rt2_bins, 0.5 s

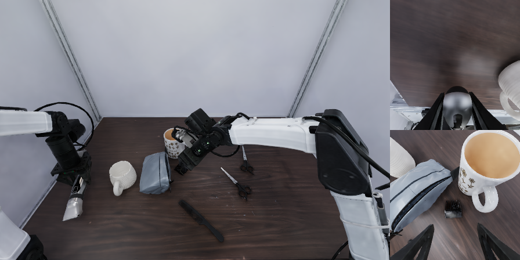R 347 31 87, 31 45 -83, 82 -57 0, 72. L 261 411 53, -17 -7 -98, 28 -96 2, 38. Camera -87 6 578, 78 0 -63, 0 -100 0

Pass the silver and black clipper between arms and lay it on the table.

0 128 128 127 128 128 129 48 125 128 118 128 130 128 255
